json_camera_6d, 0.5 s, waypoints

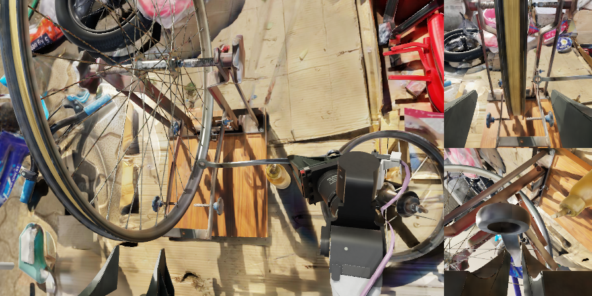R 147 26 697, -16 -51 85, 22 82 53, 12. L -146 184 598, 2 -100 6, 96 0 -26, 84. Camera 958, -28 -21 -94
{"right": {"position": [0.147, 0.026, 0.697], "rotation": [0.963, -0.270, 0.019, 0.219, 0.818, 0.531], "gripper": 0.012}, "left": {"position": [-0.146, 0.184, 0.598], "rotation": [-0.263, -0.067, -0.962, 0.965, 0.000, -0.264], "gripper": 0.084}}

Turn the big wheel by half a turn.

{"right": {"position": [0.145, 0.031, 0.716], "rotation": [0.968, -0.249, 0.005, 0.213, 0.839, 0.501], "gripper": 0.000}, "left": {"position": [-0.125, 0.189, 0.672], "rotation": [-0.253, -0.082, -0.964, 0.967, -0.003, -0.254], "gripper": 0.085}}
